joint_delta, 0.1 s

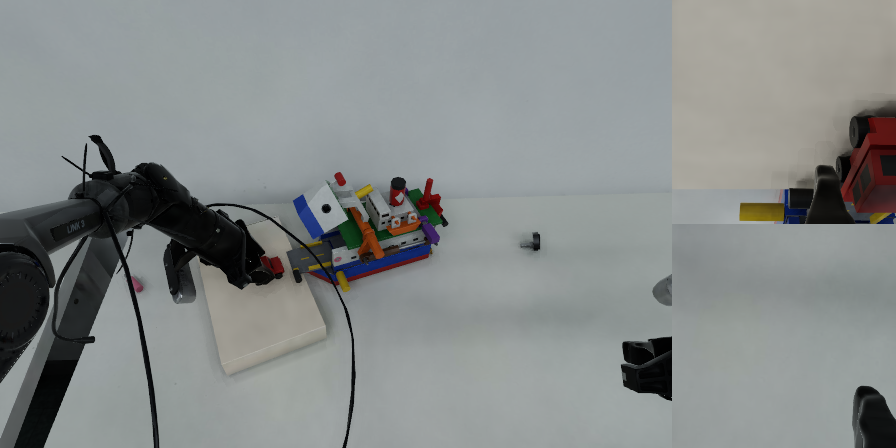R joints 5 51 -28 0 33 -1, 233 -276 173, 62 5 -79, 8 -100 0, 20. L joints -3 121 -84 -37 50 -94, 436 166 71, 17 -46 -87, 93 37 -2, 43. Camera 37 36 585, 68 1 -73, -1 -100 -3

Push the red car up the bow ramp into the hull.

R500500500500500500499 L500500500500499500457
